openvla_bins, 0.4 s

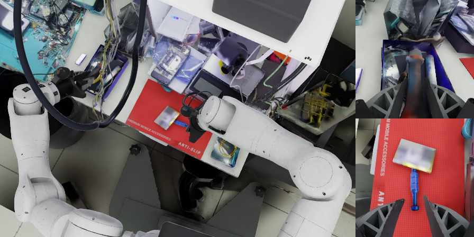R 40 15 1217, -31 10 94, 38 -90 22, 32. L -309 -157 1272, 60 -42 68, 77 54 -35, 28. Camera 1261, 0 -24 -97

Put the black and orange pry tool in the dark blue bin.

128 128 128 128 128 128 99 139 121 147 127 128 128 0
